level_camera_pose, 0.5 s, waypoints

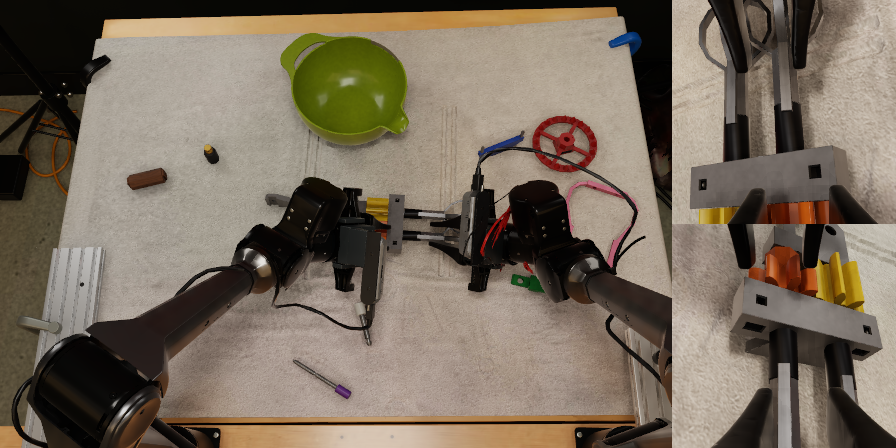R 93 916 344, -77 54 34, 9 -44 89, 22. L 6 907 338, 63 72 30, -11 46 -88, 25. Camera 968, -6 93 37, 100 7 0
R523729336423554534509456589022 L501727334563572530489546412025

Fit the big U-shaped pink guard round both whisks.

R538720343436567538515463592021 L490722336556579526490538408024
